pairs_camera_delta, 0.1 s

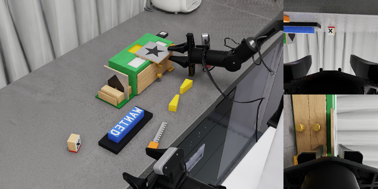R 110 -150 1291, -90 -14 41, -12 -83 -55, 33. L -5 177 894, -78 -28 56, -61 52 -59, 89. Camera 806, 0 -78 -63

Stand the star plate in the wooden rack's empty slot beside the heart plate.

R: position x=-10 y=-6 z=+0 rotation rx=+0.6 ry=-0.7 rz=+0.4 grip=-1 | L: position x=+0 y=+0 z=+0
